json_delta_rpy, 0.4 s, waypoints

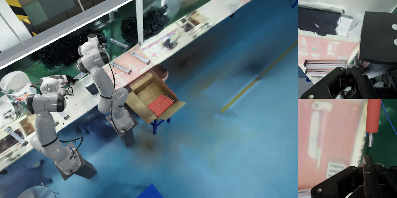R 559 -444 96, -2 7 -100, 98 19 0, 0. L 505 -170 135, 14 -70 -70, 98 19 0, 32. Camera -677 -28 1675, 34 -30 -89, -64 -76 1

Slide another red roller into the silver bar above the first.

{"right": {"position": {"x": -7.9, "y": 26.3, "z": 4.5}, "rotation": {"roll": -0.7, "pitch": -0.3, "yaw": -0.1}}, "left": {"position": {"x": -0.1, "y": -0.6, "z": -0.4}, "rotation": {"roll": -0.3, "pitch": -0.1, "yaw": 0.1}, "grip": 0.00}}
